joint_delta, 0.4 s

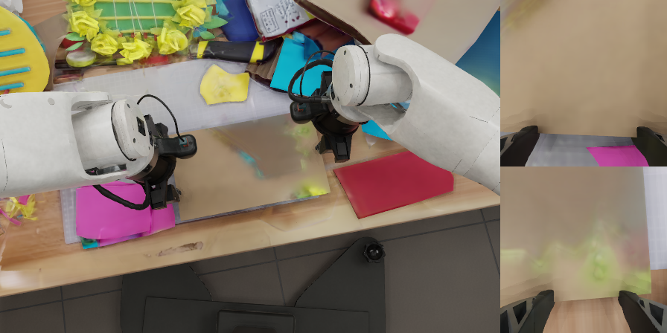R joints -28 -47 9 -91 1 37 67, 404 -120 28, -2 20 -98, 99 12 0, 50. L joints 159 51 -122 -112 -74 31 -11, 338 138 30, 3 -20 -98, -98 -19 1, 70. Camera 142 -3 893, 23 1 -97, 0 -100 -1

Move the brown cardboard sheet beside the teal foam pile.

R495499501500503494496501 L499512504504493487508499
